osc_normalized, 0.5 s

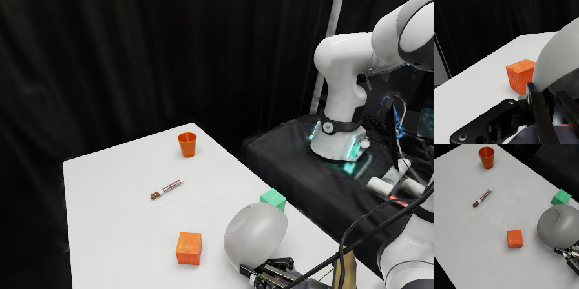R 537 187 78, 47 -88 -8, -88 -45 -18, 5. Camera 705 357 554, -43 -71 -56, -85 53 -2

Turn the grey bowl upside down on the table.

[0.001, 0.004, -0.091, -0.003, 0.006, 0.002, 1.00]
